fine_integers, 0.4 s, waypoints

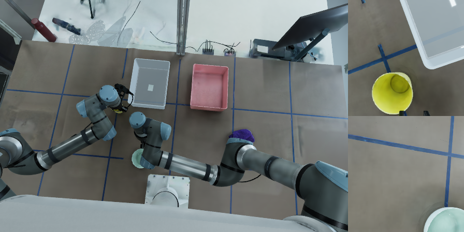R 308 153 121, -18 0 -98, -98 -8 18, 29. L 496 330 147, 5 12 -99, -38 -92 -13, 29. Camera 174 -28 1313, 24 1 -97, 6 -100 0
30837,15335,12067,22074,-20461,-2084,2935,49590,33006,14694,-29538,5853,-316,2946

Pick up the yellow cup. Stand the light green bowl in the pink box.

27711,19228,11884,20673,-21601,-2194,2979,49575,33032,14702,-29538,5848,-316,2979
